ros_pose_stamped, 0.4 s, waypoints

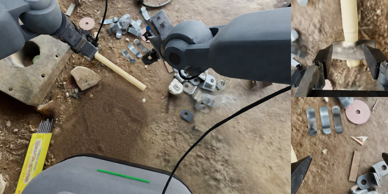R 488 -11 149, 39 24 -89, 74 -65 15, 101. L 463 255 76, 17 -9 -98, -86 47 -20, 45. Camera 198 -32 708, 18 4 -98, 21 -98 0
right_pose: {position: {x: 0.4885, y: -0.0111, z: 0.1491}, orientation: {x: -0.879, y: -0.416, z: -0.234, w: 0.024}}
right_gripper: {position: 0.1010}
left_pose: {position: {x: 0.4633, y: 0.2549, z: 0.0764}, orientation: {x: -0.508, y: 0.856, z: -0.084, w: 0.052}}
left_gripper: {position: 0.0452}

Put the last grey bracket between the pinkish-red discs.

right_pose: {position: {x: 0.4892, y: -0.0115, z: 0.1495}, orientation: {x: -0.878, y: -0.418, z: -0.234, w: 0.023}}
right_gripper: {position: 0.1014}
left_pose: {position: {x: 0.4558, y: 0.2583, z: 0.0997}, orientation: {x: -0.507, y: 0.858, z: -0.068, w: 0.046}}
left_gripper: {position: 0.0456}
